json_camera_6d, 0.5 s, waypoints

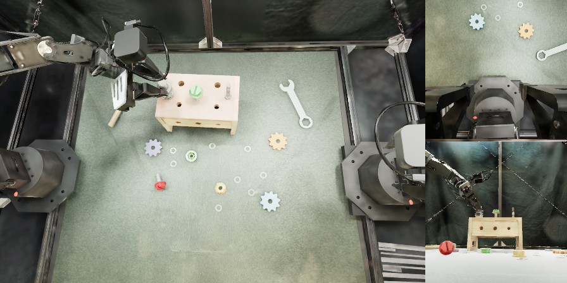R 308 41 374, -16 24 96, 2 -97 24, 58. L -116 -132 518, 72 8 69, -12 -97 23, 30. Camera 645, -5 -25 -97
{"right": {"position": [0.308, 0.041, 0.374], "rotation": [-0.988, -0.056, -0.147, 0.019, -0.970, 0.242], "gripper": 0.058}, "left": {"position": [-0.116, -0.132, 0.518], "rotation": [-0.680, 0.249, 0.690, -0.116, -0.965, 0.233], "gripper": 0.030}}

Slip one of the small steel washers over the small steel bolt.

{"right": {"position": [0.308, 0.041, 0.375], "rotation": [-0.988, -0.061, -0.142, 0.025, -0.970, 0.243], "gripper": 0.057}, "left": {"position": [-0.116, -0.132, 0.517], "rotation": [-0.678, 0.248, 0.692, -0.116, -0.966, 0.232], "gripper": 0.049}}
